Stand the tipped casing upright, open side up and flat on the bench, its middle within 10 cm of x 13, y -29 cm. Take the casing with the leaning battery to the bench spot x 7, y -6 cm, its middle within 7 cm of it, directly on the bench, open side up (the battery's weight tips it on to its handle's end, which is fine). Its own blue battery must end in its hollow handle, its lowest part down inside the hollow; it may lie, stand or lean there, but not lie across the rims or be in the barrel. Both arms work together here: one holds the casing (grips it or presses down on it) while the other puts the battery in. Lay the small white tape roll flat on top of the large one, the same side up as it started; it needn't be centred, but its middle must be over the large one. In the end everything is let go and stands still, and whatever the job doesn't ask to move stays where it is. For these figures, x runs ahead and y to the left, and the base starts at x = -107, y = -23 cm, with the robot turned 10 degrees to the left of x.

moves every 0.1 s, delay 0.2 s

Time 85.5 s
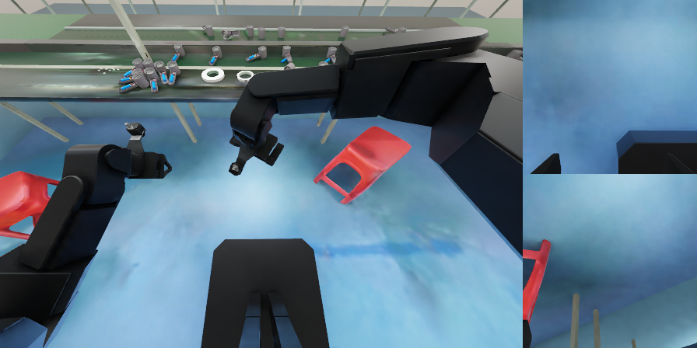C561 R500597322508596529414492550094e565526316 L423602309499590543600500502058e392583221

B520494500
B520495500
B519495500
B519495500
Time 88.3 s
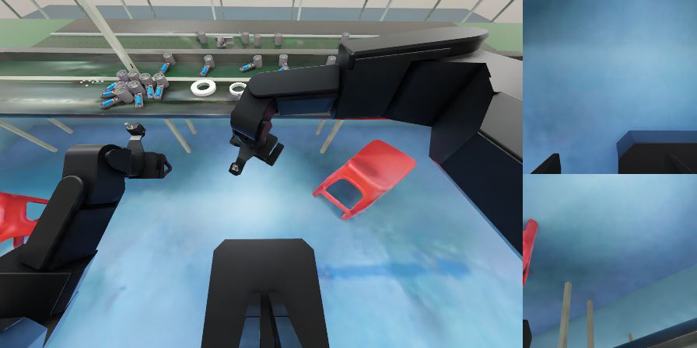C561 R500597322508596529414492550094e565526316 L423602309499590543600500502058e392583221

B520494500
B520494500
B520494500
B520494500
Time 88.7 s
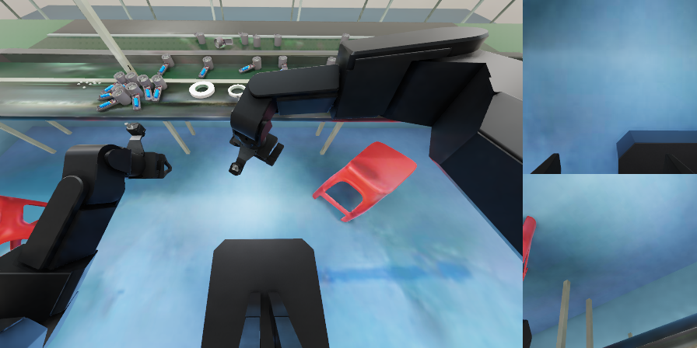C561 R500597322508596529414492550094e565526316 L423602309499590543600500502058e392583221

B520495500
B519495500
B519495500
B519494500
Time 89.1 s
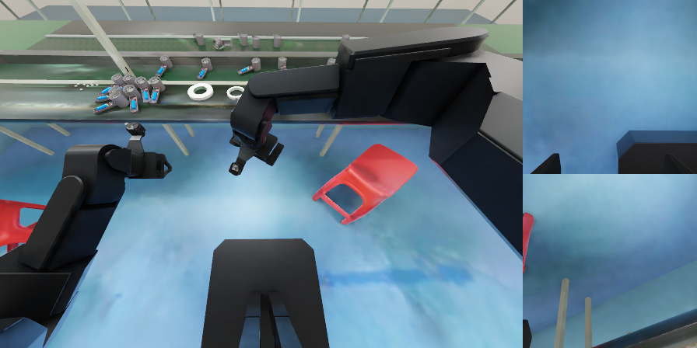C561 R500597322508596529414492550094e565526316 L423602309499590543600500502058e392583221

B520494500
B520494500
B520494500
B520494500
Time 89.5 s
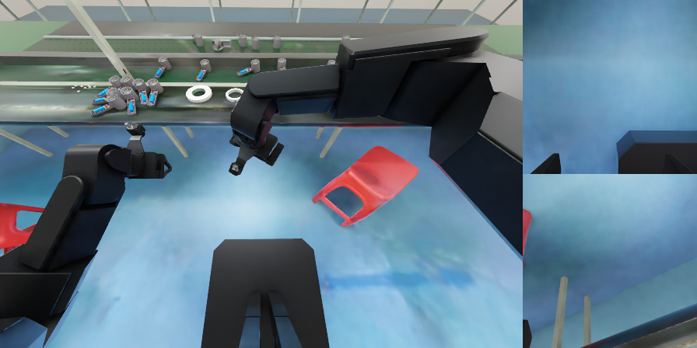C561 R500597322508596529414492550094e565526316 L423602309499590543600500502058e392583221

B520494500
B519494500
B519495500
B519495500
